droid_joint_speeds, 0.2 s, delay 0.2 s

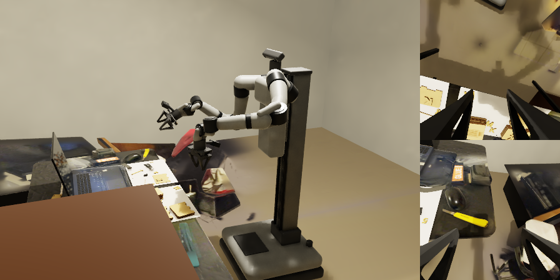R joints 4 19 10 -135 9 68 -2, 585 -296 158, 85 -13 -51, -4 -98 18, 90. L joints -45 55 -41 -95 -29 -45 -81, 497 226 109, -1 0 -100, -38 92 0, 46. Torso joints 559. Base. Camera 929 1772 824, -28 -90 -34, -95 30 0

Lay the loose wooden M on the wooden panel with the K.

[0.00, 0.00, 0.00, 0.00, 0.00, 0.00, 0.00, 0.01, 0.00, 0.00, 0.00, 0.00, 0.00, 0.00, 0.00, 0.49, 0.000, 0.049, -0.005, 0.00]
